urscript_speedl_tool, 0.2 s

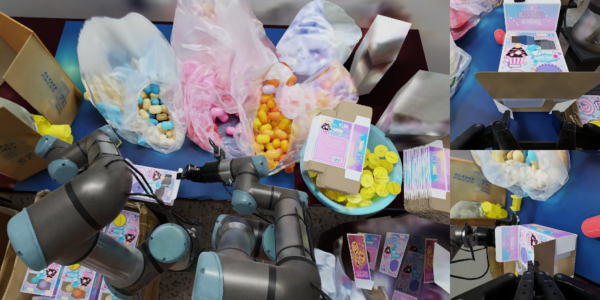R -161 1085 339, -90 44 2, 44 89 -8, 1. L -383 1165 357, 61 79 -11, -18 -1 -98, 64. Camera 1209, 0 93 38, 100 0 0

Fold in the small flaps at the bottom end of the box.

speedl(in_tool([0.000, 0.000, 0.000, 0.00, 0.00, 0.00]), a=5) # right
rq_move(252) # right
speedl(in_tool([0.004, 0.001, 0.002, 0.00, 0.00, 0.00]), a=5) # left
rq_move(68) # left
